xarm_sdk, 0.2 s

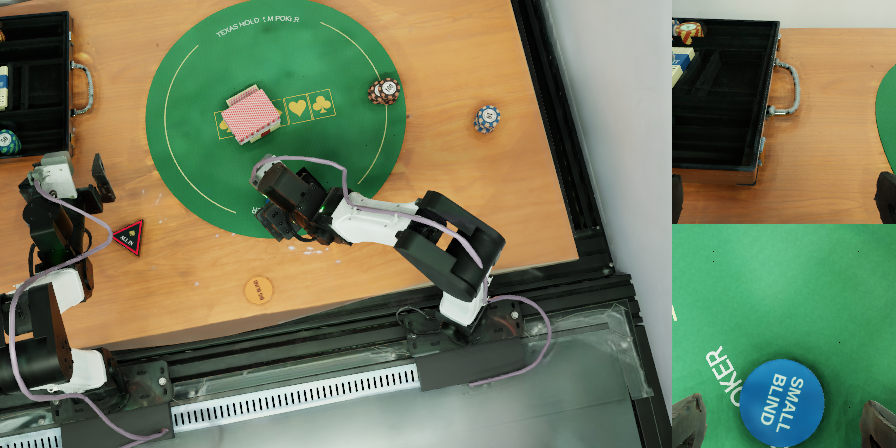R 274 -34 34, 44 31 -85, 59 -81 0, 70. L 382 311 101, 93 -4 -36, -3 -100 2, 89. Camera -138 -54 1417, 25 -5 -97, -18 -98 0
right.set_servo_cartesian([274.3, -33.7, 33.5, 179.7, -32.3, 36.0])
right.set_gripper_position(668)
left.set_servo_cartesian([382.1, 310.8, 100.6, 176.6, -69.1, 1.2])
left.set_gripper_position(850)

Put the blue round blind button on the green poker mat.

right.set_servo_cartesian([274.7, -32.8, 26.3, 179.9, -32.8, 35.8])
right.set_gripper_position(658)
left.set_servo_cartesian([382.2, 310.8, 100.8, 176.6, -69.1, 1.2])
